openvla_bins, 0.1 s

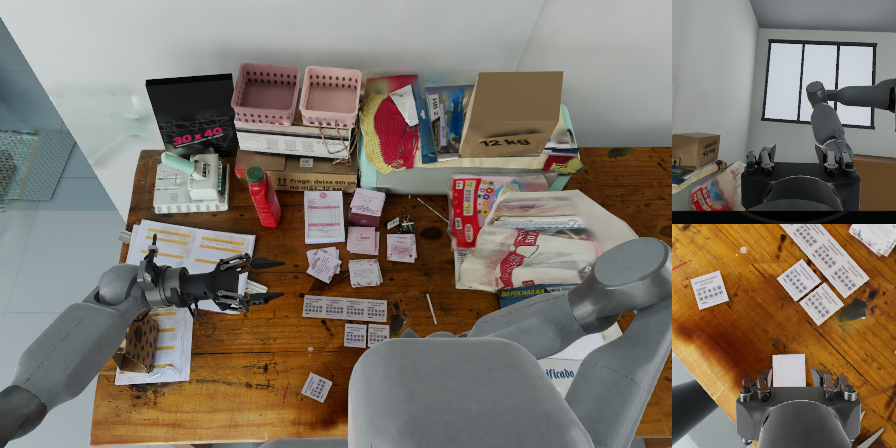R 147 350 1260, -14 38 91, 66 -65 37, 59. L -102 98 1003, 99 -11 -12, 3 83 -56, 61. Camera 1297, 1 -49 -87

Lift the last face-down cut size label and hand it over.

127 128 130 128 128 128 171 128 128 128 128 128 128 176
